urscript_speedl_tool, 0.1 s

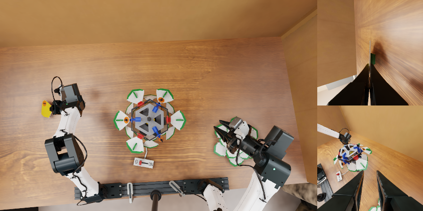R 231 780 23, -66 49 58, 70 11 71, 27. L -515 1074 116, -89 46 -5, 45 89 12, 3. Camera 1115, 1 99 12, 100 -1 0

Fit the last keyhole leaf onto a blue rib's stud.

speedl(in_tool([0.000, 0.000, 0.000, 0.00, 0.00, 0.00]), a=5) # right
rq_move(185) # right
speedl(in_tool([-0.009, -0.032, -0.018, 0.00, 0.00, 0.00]), a=5) # left
rq_move(255) # left
